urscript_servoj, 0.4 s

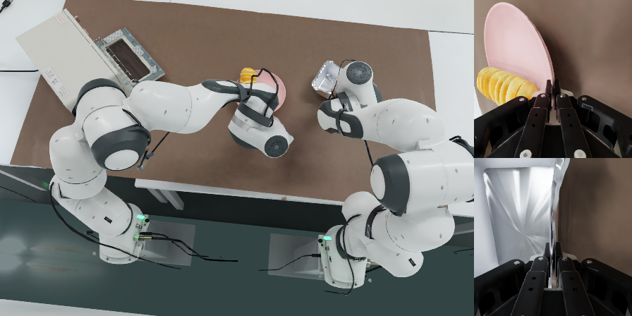R joints -50 -5 59 -146 -11 160 136, 516 -337 50, 30 -10 -95, -86 41 -32, 8. L joints -34 18 -32 -120 72 129 -31, 419 -60 49, 65 11 -75, -74 -13 -66, 6. Camera -145 -10 1166, 32 2 -95, 10 -99 1
servoj([-0.8677, -0.0905, 1.0250, -2.5536, -0.2003, 2.7965, 2.3765]) # right
rq_move(233) # right
servoj([-0.5850, 0.3199, -0.5549, -2.0878, 1.2544, 2.2448, -0.5369]) # left
rq_move(238) # left

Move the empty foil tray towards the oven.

servoj([-0.8114, -0.1830, 0.9867, -2.5732, -0.1412, 2.7806, 2.3436]) # right
rq_move(235) # right
servoj([-0.5820, 0.2995, -0.5572, -2.0910, 1.2430, 2.2366, -0.5150]) # left
rq_move(255) # left
